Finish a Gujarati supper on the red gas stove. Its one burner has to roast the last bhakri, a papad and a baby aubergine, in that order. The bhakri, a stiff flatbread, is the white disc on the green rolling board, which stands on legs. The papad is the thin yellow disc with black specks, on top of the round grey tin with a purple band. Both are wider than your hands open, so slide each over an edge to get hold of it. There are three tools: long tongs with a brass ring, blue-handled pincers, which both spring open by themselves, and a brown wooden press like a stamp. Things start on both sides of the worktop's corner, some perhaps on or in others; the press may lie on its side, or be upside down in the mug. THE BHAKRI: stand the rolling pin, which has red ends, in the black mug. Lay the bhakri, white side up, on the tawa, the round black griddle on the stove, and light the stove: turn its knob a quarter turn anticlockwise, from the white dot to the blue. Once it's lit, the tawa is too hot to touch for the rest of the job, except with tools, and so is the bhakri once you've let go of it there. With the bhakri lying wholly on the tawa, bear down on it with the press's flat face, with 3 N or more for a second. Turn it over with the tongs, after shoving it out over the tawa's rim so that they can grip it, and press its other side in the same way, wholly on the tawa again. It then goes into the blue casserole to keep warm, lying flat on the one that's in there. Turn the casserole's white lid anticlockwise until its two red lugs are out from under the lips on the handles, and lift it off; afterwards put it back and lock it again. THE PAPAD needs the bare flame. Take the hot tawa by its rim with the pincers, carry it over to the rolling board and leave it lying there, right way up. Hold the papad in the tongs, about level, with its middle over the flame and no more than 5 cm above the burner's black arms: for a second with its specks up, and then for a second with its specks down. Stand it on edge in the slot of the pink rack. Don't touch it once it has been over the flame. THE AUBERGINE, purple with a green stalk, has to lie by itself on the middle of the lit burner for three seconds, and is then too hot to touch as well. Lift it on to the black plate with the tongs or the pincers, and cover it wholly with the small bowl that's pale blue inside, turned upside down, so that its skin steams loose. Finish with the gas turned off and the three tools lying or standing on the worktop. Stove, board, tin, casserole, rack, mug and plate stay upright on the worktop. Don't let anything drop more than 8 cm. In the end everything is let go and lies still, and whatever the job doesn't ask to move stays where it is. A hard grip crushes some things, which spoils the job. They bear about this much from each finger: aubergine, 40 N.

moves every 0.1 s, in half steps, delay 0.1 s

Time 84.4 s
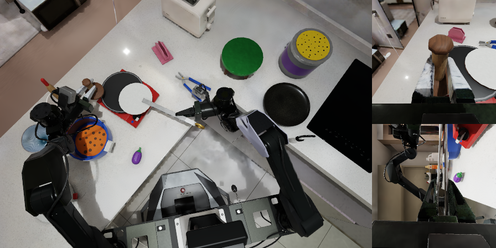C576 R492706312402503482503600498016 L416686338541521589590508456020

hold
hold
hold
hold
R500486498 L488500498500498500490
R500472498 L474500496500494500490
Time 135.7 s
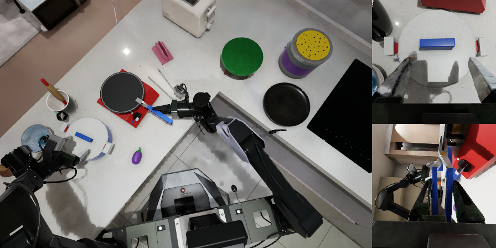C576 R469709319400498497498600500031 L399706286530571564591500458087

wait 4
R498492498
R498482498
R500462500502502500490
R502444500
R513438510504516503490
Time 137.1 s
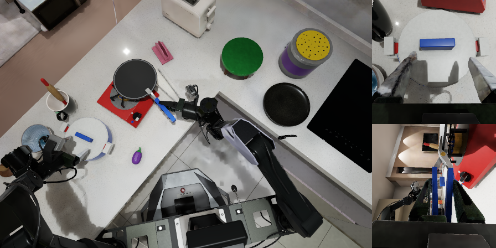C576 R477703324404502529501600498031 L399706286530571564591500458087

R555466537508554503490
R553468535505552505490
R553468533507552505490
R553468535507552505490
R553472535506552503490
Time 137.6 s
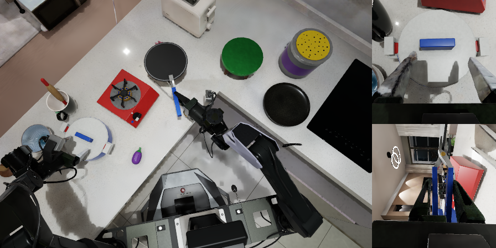C576 R492702334429502571501600498031 L399706286530571564591500458087

R553472535508554503490
R553472533508554503490
R551474533507552505490
R551478535505552505490
R553482537506552503490
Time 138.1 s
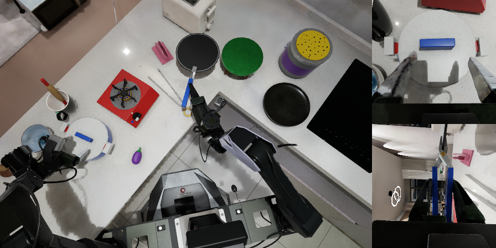C576 R506700342470501596502600499031 L399706286530571564591500458087

R553486537504554503490
R553490535504554503490
R551494535504552501490
R551496535502552502490
R542498529502538502490
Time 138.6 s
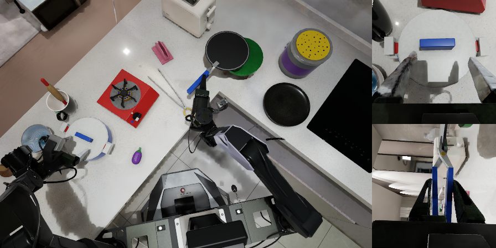C576 R519698350518499598502600501031 L399706286530571564591500458087

R531500521502526500490
R522500514502516500490
R514500511502508500490
R511498508
R511494506
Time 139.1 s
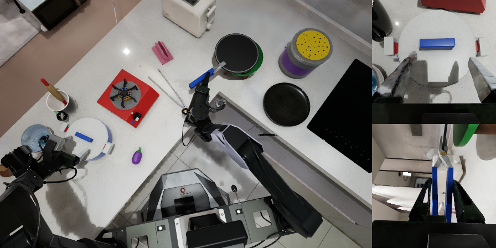C576 R523699353532499595502600501031 L399706286530571564591500458087

R511490506
R511490508
R509492506
R506492503
R502496500
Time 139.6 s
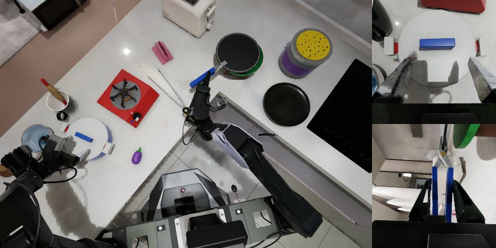C576 R524699353533498594502600501031 L399706286530571564591500458087

R502496500
hold
hold
hold
hold
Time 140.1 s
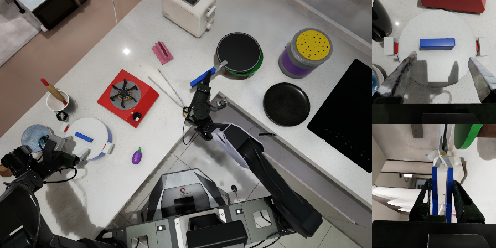C576 R524698353534498594501600502031 L399706286530571564591500458087

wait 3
R501514496
R505528493
R506548491
R506562491
R503554492
R501540496
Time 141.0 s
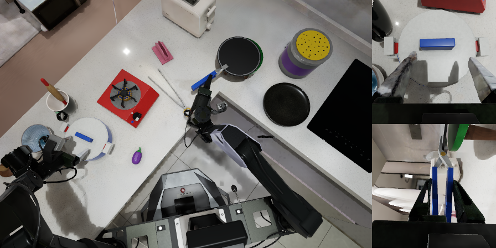C576 R525704352534498594501600502031 L399706286530571564591500458087

R498522500
R498510500
R498502500500498502518
R498502500500498500518
R498502500500500500514
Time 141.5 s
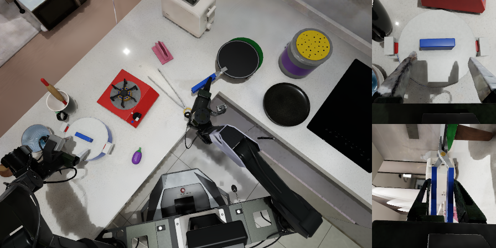C576 R525707352533498594501600502041 L399706286530571564591500458087

R500508500
R500508500
R500506500
R500506500
R500504500
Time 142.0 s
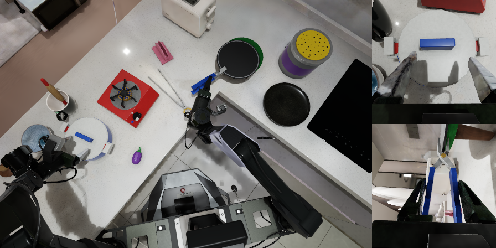C576 R525708352533498594501600502050 L399706286530571564591500458087

hold
hold
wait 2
R489500492
R480500487
R461496475499496496500
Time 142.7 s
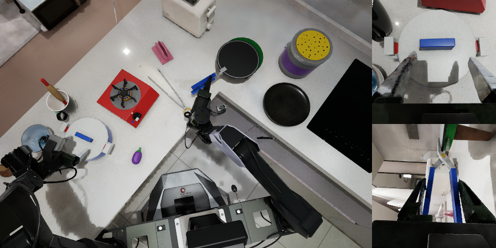C576 R525708352534498594501600502050 L399706286530571564591500458087

R441492462499492494500
R444470470497480479500
R458450487496470465500
R479438505495464455493
R491428515496462453493
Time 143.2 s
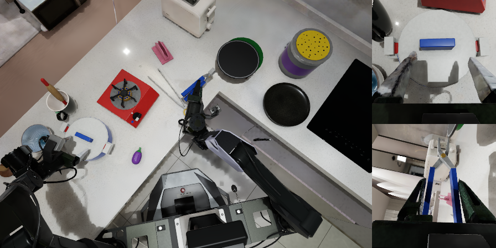C576 R514704347517497598523597499049 L399706286530571564591500458087

R501446520496464451481
R505466521496464449484
R503488519497464447475
R503500519495464446479
R501502518493462446472
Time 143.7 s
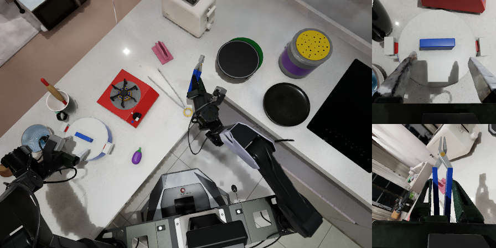C576 R511699351480502598564576511029 L399706286530571564591500458087

R503498521495462446472
R502496523496464449472
R502494523496464449490
R498504522494464448490
R498510524496464449490
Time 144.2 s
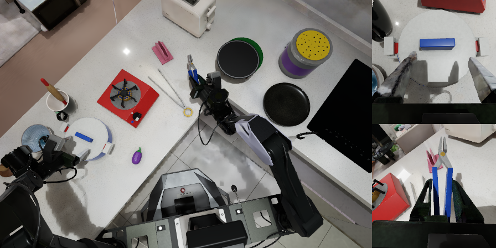C576 R509706354451530582586535538029 L399706286530571564591500458087

R498538524496462449490
R496568522494462448490
R499594518493468456490
R498614512490474462490
R499608506493488479490
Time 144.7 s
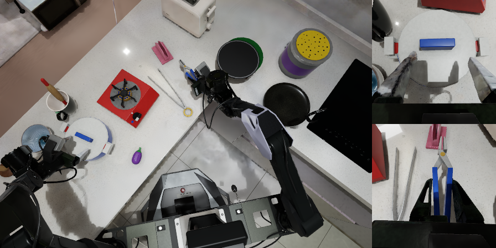C576 R508716359445552566578503562029 L399706286530571564591500458087

R500592500495498493490
R501564496
R500536500
R499512504
R500506502
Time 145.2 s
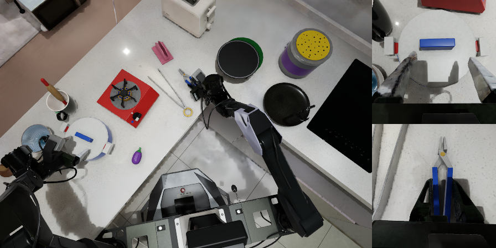C576 R507732359447558562576501565029 L399706286530571564591500458087

R500504500502498500540
R500502500502498500540
R502504500500500500539
R502506498498500498518
R500504498498500498505
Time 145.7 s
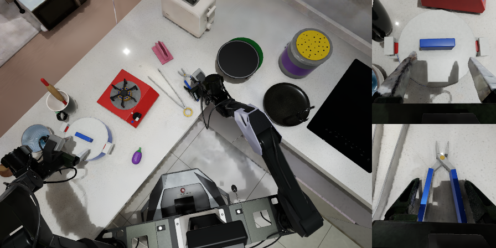C576 R507732359446556563576500565075 L399706286530571564591500458087

hold
hold
hold
hold
hold
hold
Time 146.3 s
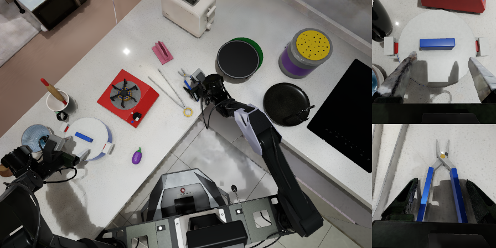C576 R507732359447557562576500565075 L399706286530571564591500458087

hold
R499476494
R498452488498500500500
R495416479
R492388474
R511370484506506503477
R533364499506514503477
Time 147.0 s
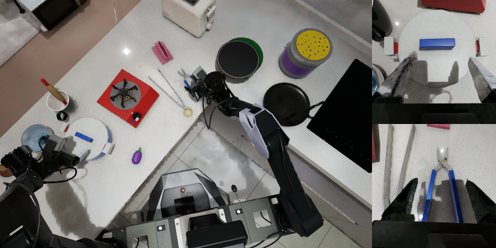C576 R509720355449560562577500564070 L399706286530571564591500458087

R558364518506520503461
R571366526508522503472
R589382535508528503469
R597396538508530503481
R607424540508532503481
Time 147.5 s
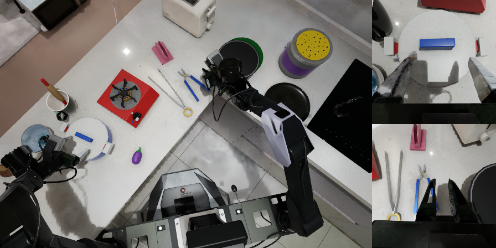C576 R523695359460558571587499549015 L399706286530571564591500458087

R616446544508534503490
R626472545506536503500
R635492545504540501500
R638502545504542501500
R636504547506540501500
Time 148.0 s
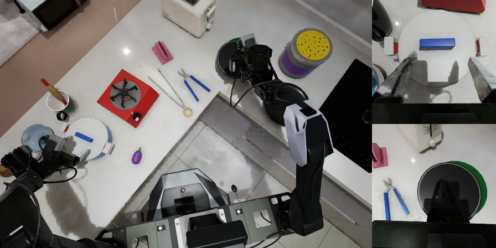C576 R551685370483553583598498521000 L399706286530571564591500458087

R638508547506540501500
R638512547504540501500
R638512547504540501500
R638514547504540501500
R637520545502540500500
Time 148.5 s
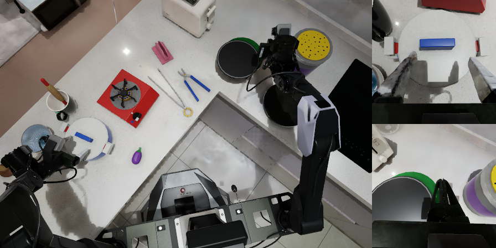C576 R583685381512548587599499487000 L399706286530571564591500458087

R635522545502540502500
R604524535500530502500
R573526524500520500500
R537526512498510500500
R512520504
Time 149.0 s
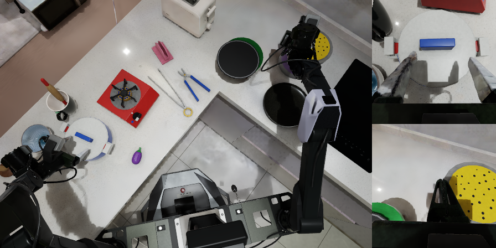C576 R608686389533546582593500463000 L399706286530571564591500458087

R502512500
R500504500
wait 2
R504512501
R506522499
R509538495
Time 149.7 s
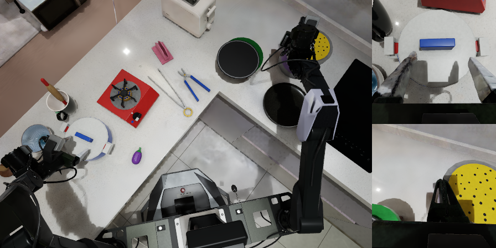C576 R608688389534547582592500462000 L399706286530571564591500458087

R513546494
R511540496
R507530497
R504520501
R502516500
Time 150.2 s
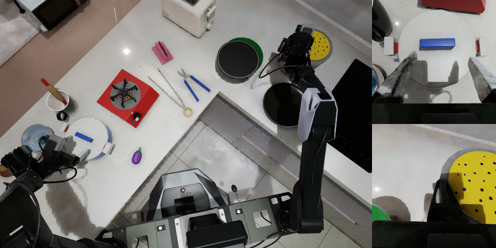C576 R610696389534547582592500462000 L399706286530571564591500458087

R502512498
R502512498
R509512497
R515510496
R530510493
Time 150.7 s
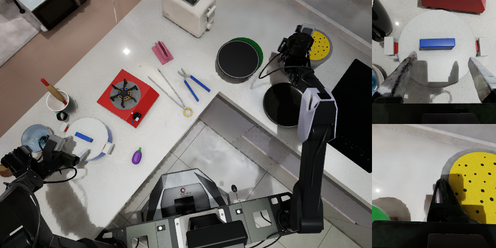C576 R610696389534546582592501462000 L399706286530571564591500458087

R544510489
R555512489
R557510487
R555512487
R553512486
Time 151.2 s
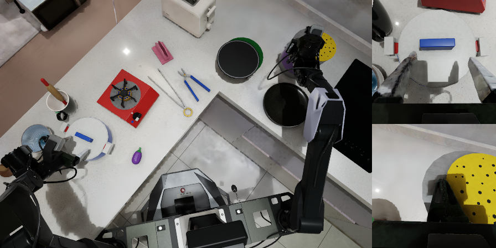C576 R619696388533545583593501462000 L399706286530571564591500458087

R542512489
R532512491
R511510494
R498508498
R490506498
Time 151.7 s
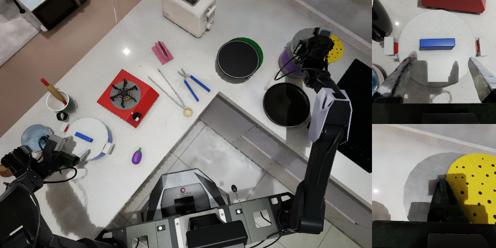C576 R624696387534546582592501462000 L399706286530571564591500458087

R486506500
R490506500
R490508500
R492508499
R494508499
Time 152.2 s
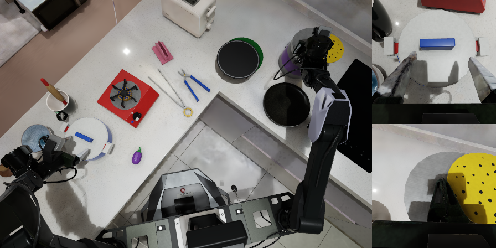C576 R624696386535546582592500461000 L399706286530571564591500458087

R494506501
R494506501
R494506499
R496506499
R498504500
R498504500
R498504500
R500504500
R500504500
R500504500
R500504498
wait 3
R500492502
R501478504
R501490504
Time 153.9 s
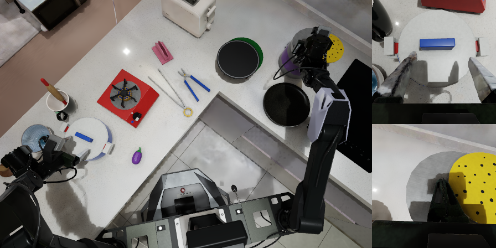C576 R623696386534547581592499461000 L399706286530571564591500458087

R503504505
R503506505
R502508502
R502508500
R502508498
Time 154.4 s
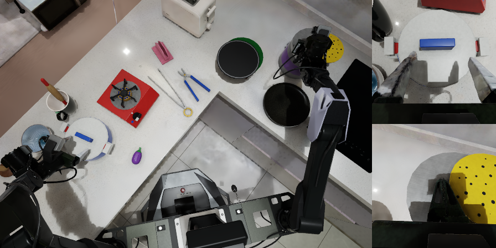C576 R623696387534546582592500462000 L399706286530571564591500458087

R509508497
R515508496
R519508495
R521508493
R513506494
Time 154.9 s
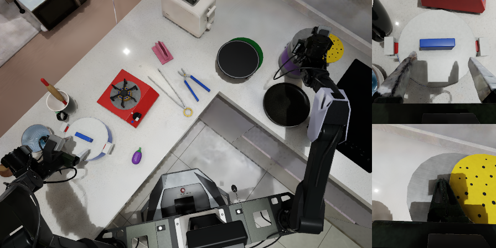C576 R623696387533546583593501463000 L399706286530571564591500458087

R507504497
R500504498
R496502499
hold
hold
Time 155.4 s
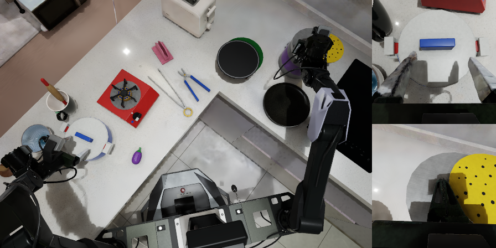C576 R623696387534546582592500462000 L399706286530571564591500458087

hold
hold
R502490500
R500478500
R500490502
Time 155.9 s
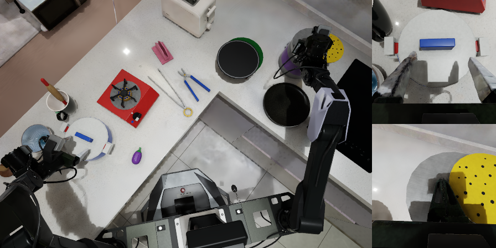C576 R623696387534548581592499462000 L399706286530571564591500458087

R502502502
R501504504
R502508502
R502508500
R502506498
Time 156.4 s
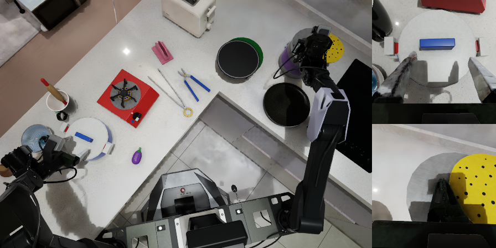C576 R623696387534546582592500462000 L399706286530571564591500458087

R507506497
R513506496
R519506493
R521506493
R513506494
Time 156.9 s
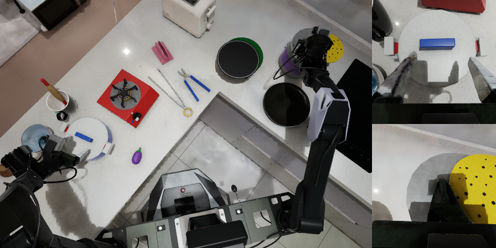C576 R623696387533546582593501462000 L399706286530571564591500458087

R505504497
R500502498
R496500499
hold
hold
